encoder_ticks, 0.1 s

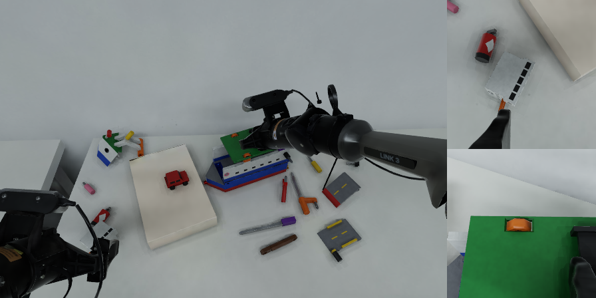R joints 30 122 -88 -20 16 23, 511 -42 122, 67 25 -70, 37 -93 1, 18. L joints -1 51 -30 -10 36 12, 225 266 176, 61 -8 -79, -13 -99 0, 95. Camera 37 36 585, 68 1 -73, -1 -100 -3
2384,3434,1046,1815,2235,2315,18,2041,2631,1708,1939,2454,2186,95

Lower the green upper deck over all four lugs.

2382,3452,1051,1807,2223,2328,0,2041,2631,1708,1939,2454,2186,95
